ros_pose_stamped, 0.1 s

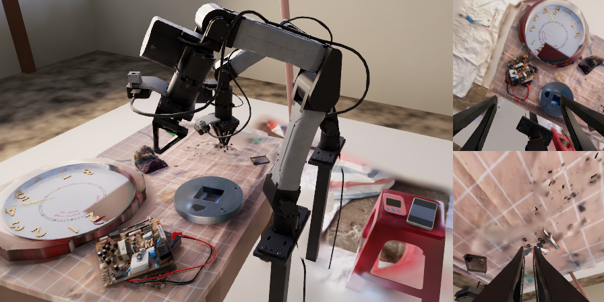R 319 -58 41, 1 0 -100, 85 -53 1, 16. L 222 394 296, 41 20 -89, 47 -88 2, 98. Camera -200 939 644, 39 -77 -50, -89 -45 -1
right_pose: {position: {x: 0.3190, y: -0.0585, z: 0.0405}, orientation: {x: 0.874, y: 0.485, z: 0.004, w: 0.001}}
right_gripper: {position: 0.0164}
left_pose: {position: {x: 0.2223, y: 0.3944, z: 0.2960}, orientation: {x: -0.943, y: -0.237, z: -0.229, w: 0.050}}
left_gripper: {position: 0.0982}

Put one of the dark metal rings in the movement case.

right_pose: {position: {x: 0.3169, y: -0.0584, z: 0.0354}, orientation: {x: 0.868, y: 0.497, z: -0.001, w: 0.001}}
right_gripper: {position: 0.0158}
left_pose: {position: {x: 0.2224, y: 0.3945, z: 0.2961}, orientation: {x: -0.943, y: -0.237, z: -0.230, w: 0.050}}
